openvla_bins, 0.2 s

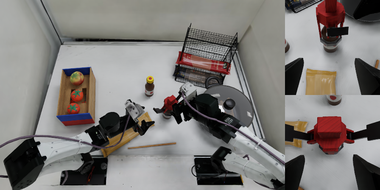R 159 55 863, -54 -34 77, 78 -54 31, 73. L 20 89 860, 84 -40 37, 54 73 -42, 79. Camera 951, 1 -49 -87

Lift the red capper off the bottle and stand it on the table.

128 128 128 128 128 128 215 128 128 128 128 129 129 232
